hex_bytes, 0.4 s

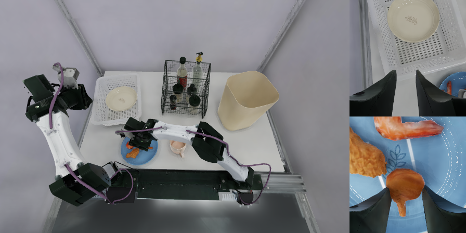R -175 809 304, -42 90 9, 23 0 97, 41. L -392 547 417, 8 56 83, 100 0 -10, 26. Camera 837, -1 86 51, 100 1 0

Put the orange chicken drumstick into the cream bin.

7CC94E4336C38BAA11FFF800800800800800800B26
